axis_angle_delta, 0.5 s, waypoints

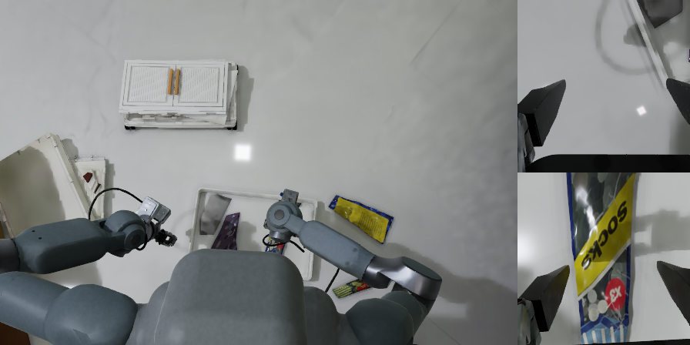R 313 -90 46, 8 -4 -100, -23 -97 2, 76. L 271 275 152, 18 -9 -98, -47 -88 -1, 83. Camera 36 -27 1518, 30 2 -95, 5 -100 0

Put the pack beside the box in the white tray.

right position: 3.2 -10.4 5.4; rotation: 0.03 -0.02 1.00 32.5; gripper: 9.9
left position: 0.0 0.0 0.0; rotation: -0.94 0.02 -0.35 0.2; gripper: 8.4
